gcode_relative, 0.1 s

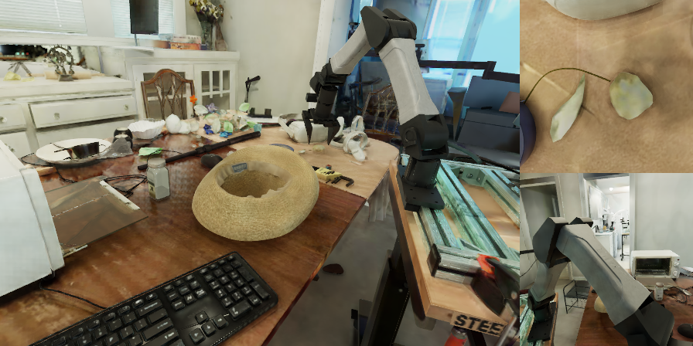R 267 -366 71, 14 -28 -95, -91 -41 -1, 72. Camera 169 671 389, 27 -87 -41, -95 -32 5

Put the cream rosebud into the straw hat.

G91 G1 X-2.3 Y-5.5 Z-2.0 A-0.5 B0.0 C-1.0 S72.1
